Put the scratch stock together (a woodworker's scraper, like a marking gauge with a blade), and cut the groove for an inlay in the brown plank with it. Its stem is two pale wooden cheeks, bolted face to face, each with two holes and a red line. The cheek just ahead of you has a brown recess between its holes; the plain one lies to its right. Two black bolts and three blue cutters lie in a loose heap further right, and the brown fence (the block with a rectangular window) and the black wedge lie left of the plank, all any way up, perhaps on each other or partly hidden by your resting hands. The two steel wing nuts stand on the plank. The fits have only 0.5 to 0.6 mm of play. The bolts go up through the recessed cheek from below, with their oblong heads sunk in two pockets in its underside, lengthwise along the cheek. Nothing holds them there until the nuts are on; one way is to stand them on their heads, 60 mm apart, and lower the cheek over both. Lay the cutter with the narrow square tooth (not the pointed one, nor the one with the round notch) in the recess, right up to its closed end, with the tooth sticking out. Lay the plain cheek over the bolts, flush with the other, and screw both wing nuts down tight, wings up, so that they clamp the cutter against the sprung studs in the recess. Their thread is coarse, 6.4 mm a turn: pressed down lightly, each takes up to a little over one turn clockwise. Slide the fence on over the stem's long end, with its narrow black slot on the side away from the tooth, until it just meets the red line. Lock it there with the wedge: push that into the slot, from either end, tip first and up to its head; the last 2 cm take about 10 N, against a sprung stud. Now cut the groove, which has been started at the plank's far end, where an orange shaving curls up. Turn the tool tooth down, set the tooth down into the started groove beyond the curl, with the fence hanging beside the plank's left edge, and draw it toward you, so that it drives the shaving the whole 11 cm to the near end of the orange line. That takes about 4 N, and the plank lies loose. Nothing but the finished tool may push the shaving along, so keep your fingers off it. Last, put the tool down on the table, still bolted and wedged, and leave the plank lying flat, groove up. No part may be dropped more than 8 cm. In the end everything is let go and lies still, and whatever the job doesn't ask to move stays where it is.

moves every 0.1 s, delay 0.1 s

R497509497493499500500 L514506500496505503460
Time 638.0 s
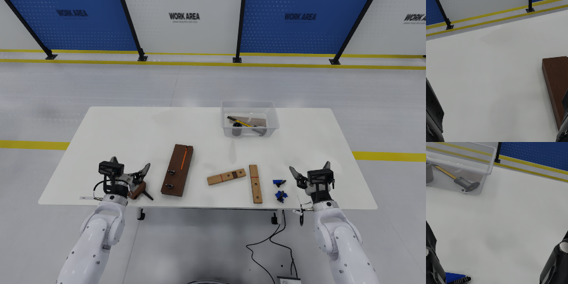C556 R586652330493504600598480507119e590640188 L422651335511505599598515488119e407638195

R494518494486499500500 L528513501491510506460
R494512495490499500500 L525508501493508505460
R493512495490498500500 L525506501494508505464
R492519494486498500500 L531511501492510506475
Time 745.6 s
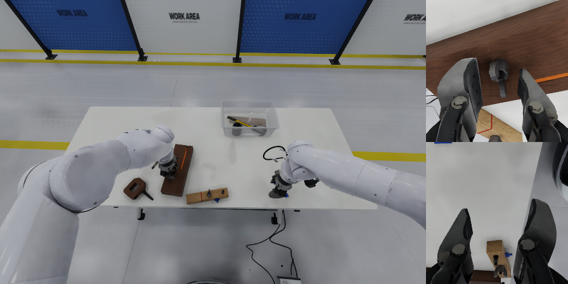C556 R559682312493600500499500400053e607577261 L451691337500600500544500590029e434576280

L499500500500500500477
L499500500500500500484
L500500500500500500484
L500500500500500500484
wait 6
L500486500
L501473500
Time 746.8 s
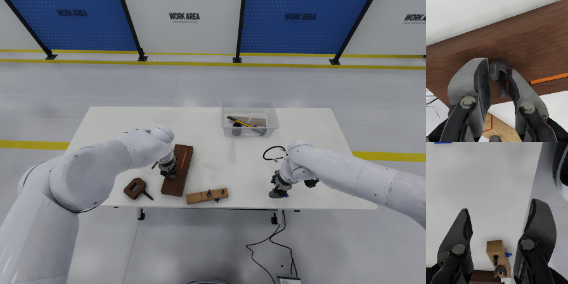C556 R559682312493600500499500400053e607577261 L451690336500600500544500590017e434575280

L512471497
L525478492500501500490
L526486489
L528491489500502500490
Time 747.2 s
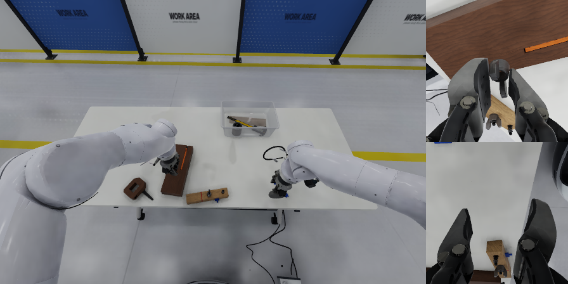C556 R559682312493600500499500400053e607577261 L456681335500600501544499590017e435566279

L532494488500503500490
L537495487499503500490
L536498488500503500490
L536500487500503500490
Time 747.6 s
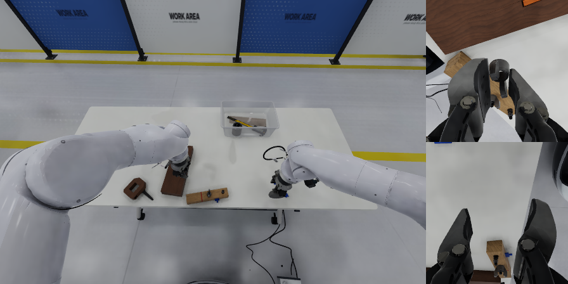C556 R559682312493600500499500400053e607577261 L470679330500600501547499588017e441563279

L535501486e523497499
L536502487500503500490e523499498
L534503487500504501490
L535503486
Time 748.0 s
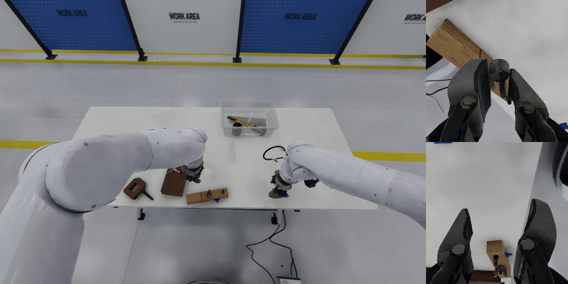C556 R559682312493600500499500400053e607577261 L482679325500600501549499587017e448562278

L535505486500503500490
L535507487500503500490
L533508487
L522506491e502513501
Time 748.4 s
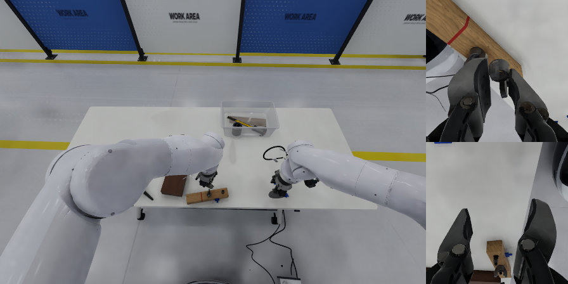C556 R559682312493600500499500400053e607577261 L495681321500600501551499586017e455564277

L517506493500502500490e498514502
L516507493
L515507492
L514506493499501500490
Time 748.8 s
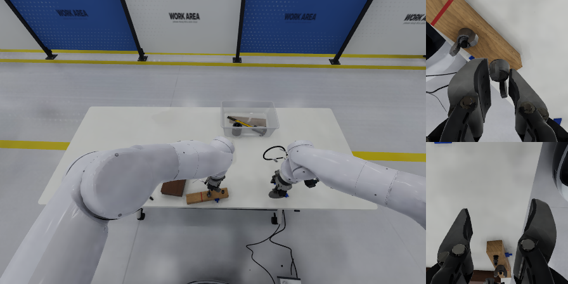C556 R559682312493600500499500400053e607577261 L501683318500600501553499585017e456568278

L511505495e500512501
L509504496e497512502
L508504495
L507504496
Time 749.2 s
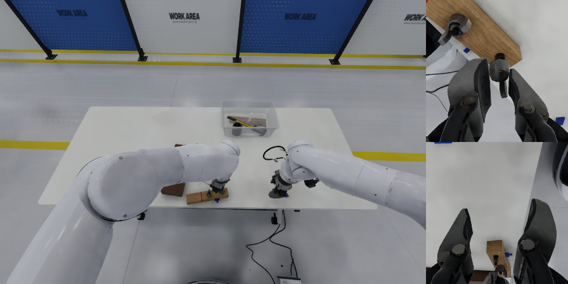C556 R559682312493600500499500400053e607577261 L506685316500600500553499585017e457572278

L508503496500501500490
L508503496
L505502497e498508501
L502501498e496507501
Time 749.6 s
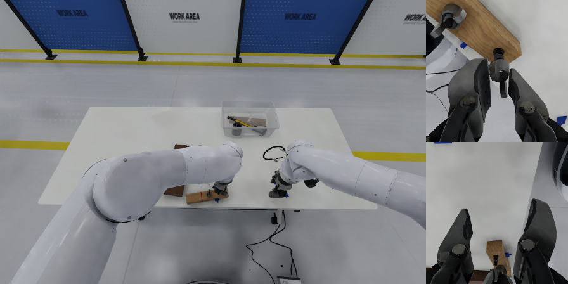C556 R559682312493600500499500400053e607577261 L508685316500600501554499584017e458573277

L501501498
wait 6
L500502499
L501504499
L501505499
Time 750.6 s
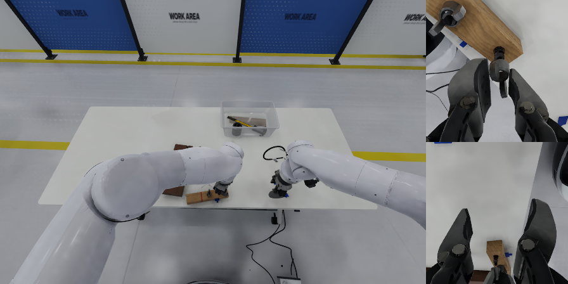C556 R559682312493600500499500400053e607577261 L508686315500600500554500584017e457575278

L502505499
L502505499
L501505499
L501506499e497509500
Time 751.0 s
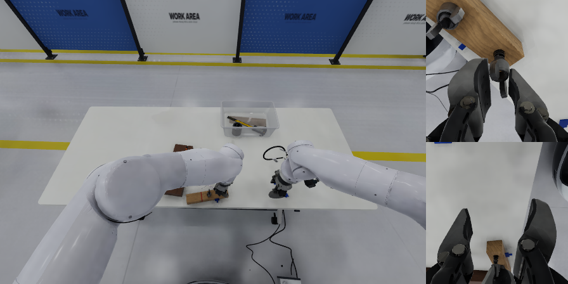C556 R559682312493600500499500400053e607577261 L508688315500600500554500584017e457577278

L501506499e497510500
L501507499
L500507500
L501506499
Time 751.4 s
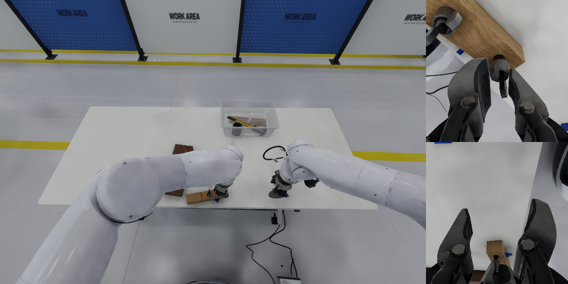C556 R559682312493600500499500400053e607577261 L508691315500600501554499584017e457580278

L501505499
L501503499
L501502499
hold
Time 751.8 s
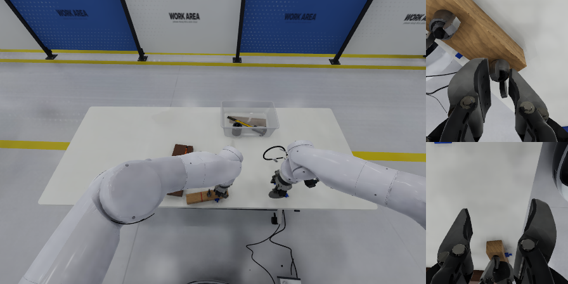C556 R559682312493600500499500400053e607577261 L508692315500600501554499584017e457581277

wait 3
L501500499500501500514
L501500499500501500508
L500500499500500500506
hold
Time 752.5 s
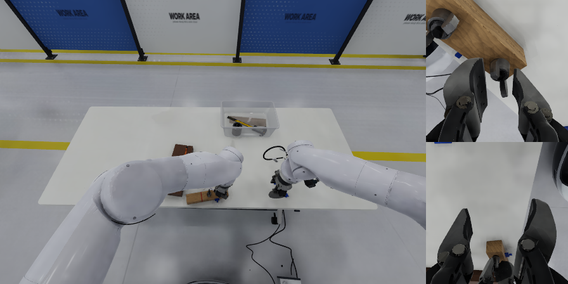C556 R559682312493600500499500400053e607577261 L509692315500600500555499584025e457581277

hold
hold
L499500501500512500500
L499500501500524500500
L499500500499527500500
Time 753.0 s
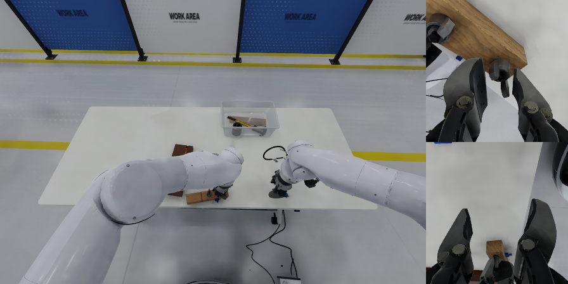C556 R559682312493600500499500400053e607577261 L508692315501600501565499576025e458581277

L500499500500528500500
L500499500500528501500
L500499499500528501500
L501500500500528500500
